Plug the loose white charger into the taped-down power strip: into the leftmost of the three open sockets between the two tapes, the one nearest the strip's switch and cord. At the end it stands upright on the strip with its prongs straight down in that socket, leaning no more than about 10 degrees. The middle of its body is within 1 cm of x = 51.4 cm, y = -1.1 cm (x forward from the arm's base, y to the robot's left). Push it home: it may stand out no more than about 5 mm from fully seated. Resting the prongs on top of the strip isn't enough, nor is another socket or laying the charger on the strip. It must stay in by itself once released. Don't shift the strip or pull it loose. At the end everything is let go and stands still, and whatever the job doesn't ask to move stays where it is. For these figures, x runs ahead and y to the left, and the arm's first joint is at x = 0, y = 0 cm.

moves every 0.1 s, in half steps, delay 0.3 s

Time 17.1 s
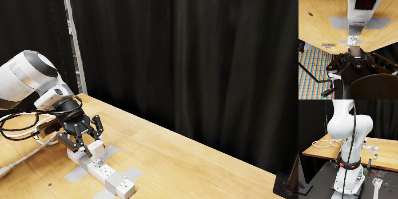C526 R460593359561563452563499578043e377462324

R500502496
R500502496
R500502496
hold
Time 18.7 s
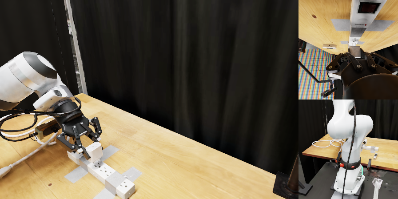C526 R459594359560564451563501578043e377462324

R504518505
R505516507
R505516507
R505516507
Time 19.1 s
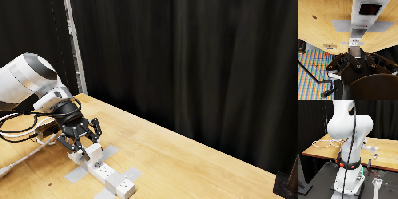C526 R459595358559564451563501578043e377462325

R505518507
R506520509
R506518509
R506516509
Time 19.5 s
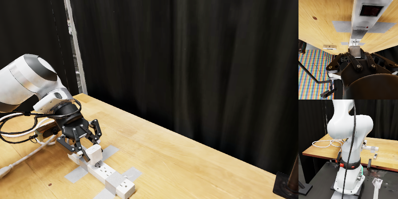C526 R458596358559564451563502578043e377463325

R506512510
R506510510
R506508509
R505508507
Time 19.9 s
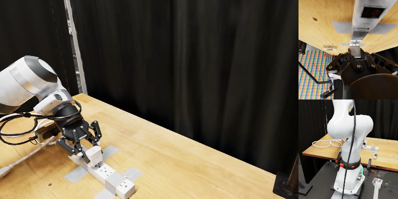C526 R458597358559564451563502578043e377463325

R504508505
R503508503
R503506501
hold
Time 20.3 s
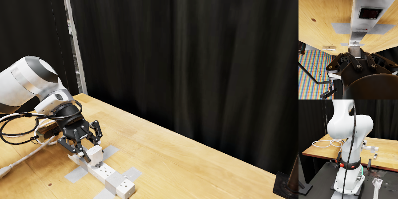C526 R459598359559564451563501578043e377464326

hold
hold
R500510500
R500522500
